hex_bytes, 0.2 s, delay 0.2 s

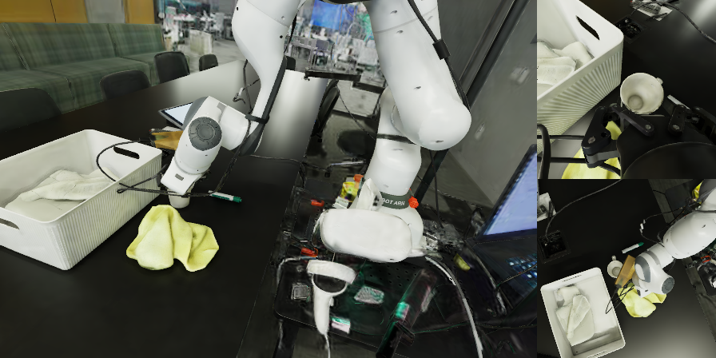R -206 490 698, -31 77 55, 87 0 49, 88. Camera 575, 8 53 85, 99 -14 0

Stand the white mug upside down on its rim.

8008008007F68057FC000
